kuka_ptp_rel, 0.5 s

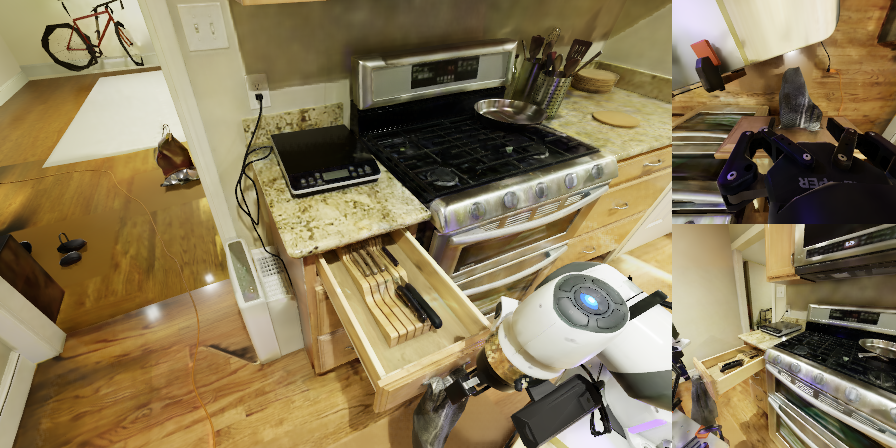R joints 55 -6 -12 -168 -33 165 91, 240 240 -66, 13 -4 -99, 30 95 1, 88. Camera 213 589 561, 59 -48 -65, -64 -77 -2

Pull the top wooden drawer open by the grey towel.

PTP_REL {A1 -0.76, A2 -0.06, A3 0.76, A4 -0.03, A5 0.22, A6 0.03, A7 -0.21}
GRIP(88.3)
